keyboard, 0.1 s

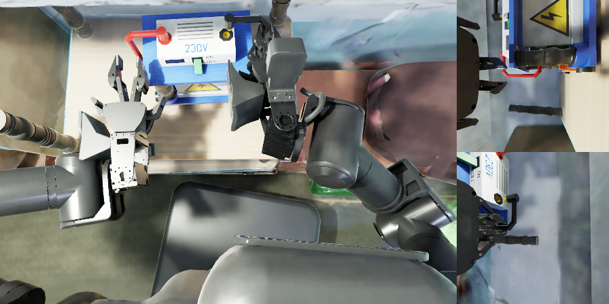R 71 510 306, -4 24 97, 100 0 4, 10. L -190 528 253, -5 -2 100, -100 -3 -5, 31. Camera 730, 0 99 16, 100 0 0

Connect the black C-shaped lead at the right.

R> a1 f3 x10
